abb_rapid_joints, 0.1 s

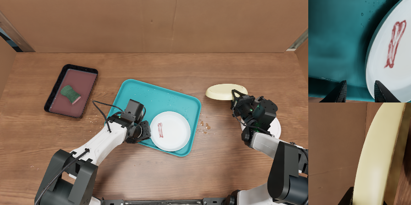R joints -17 100 36 42 -27 81, 440 -311 131, 92 18 -33, -33 -5 -94, 15. L joints -23 99 54 -31 19 -38, 281 65 51, 7 -40 -91, 19 -90 40, 28. Camera 77 46 859, 40 -2 -91, -2 -100 1
T_ROB_R: MoveAbsJ [-17.4,100.5,36.5,42.3,-27.0,81.2], vmax, fine, tool0;
T_ROB_R: g_MoveTo 14.9;
T_ROB_L: MoveAbsJ [-23.3,98.5,53.7,-31.4,19.0,-37.6], vmax, fine, tool0;
T_ROB_L: g_MoveTo 28.1;

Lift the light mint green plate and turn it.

T_ROB_R: MoveAbsJ [-17.6,101.0,34.6,44.7,-26.6,81.2], vmax, fine, tool0;
T_ROB_R: g_MoveTo 28.8;
T_ROB_L: MoveAbsJ [-25.9,103.2,54.0,-26.2,17.7,-40.8], vmax, fine, tool0;
T_ROB_L: g_MoveTo 28.3;
